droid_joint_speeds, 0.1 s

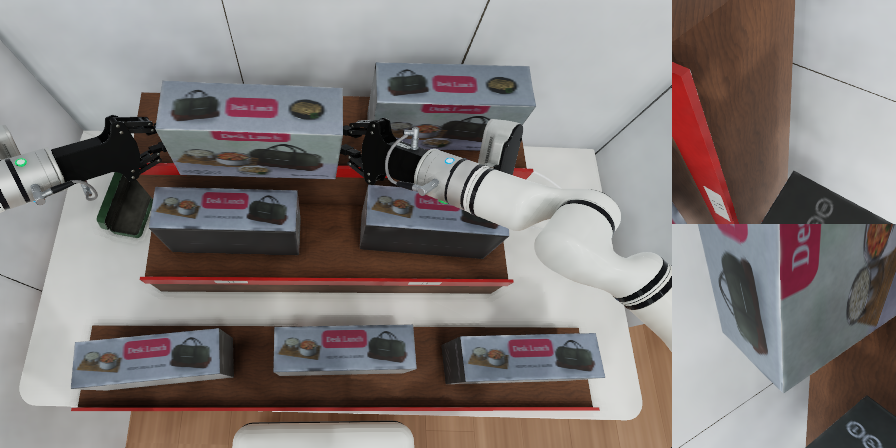R joints 48 73 -116 -92 -96 -34 291, 508 -24 367, 56 70 -44, -63 2 -78, 23. L joints -33 -78 74 44 67 81 -215, 508 241 370, 53 -80 -30, 49 0 87, 23. Camera 161 13 955, 35 -3 -94, 0 -100 3

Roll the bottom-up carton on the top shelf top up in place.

[0.50, 0.43, -0.04, 0.34, -1.03, -0.32, 0.87, 0.60, -0.09, 0.04, 0.06, -0.02, 0.21, -0.37, -0.05, 0.61]
